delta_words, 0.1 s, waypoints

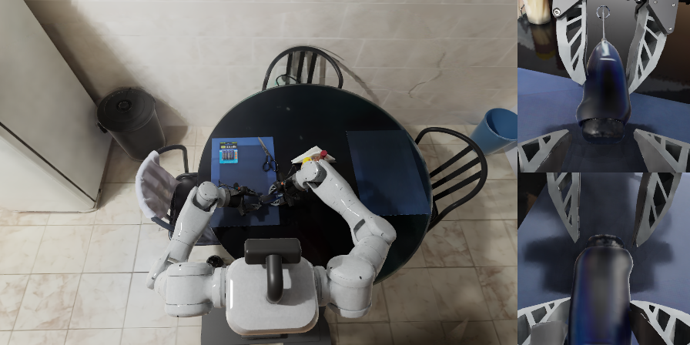R 89 1231 518, -63 77 -12, -26 -7 96, 42. L 20 1226 504, 80 57 17, 25 -7 -96, 44. Camera 1272, 2 89 46, 100 -2 0

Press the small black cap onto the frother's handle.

R right 0 tipaway 0 close 42 L right 6 down 6 ccw 1 close 1
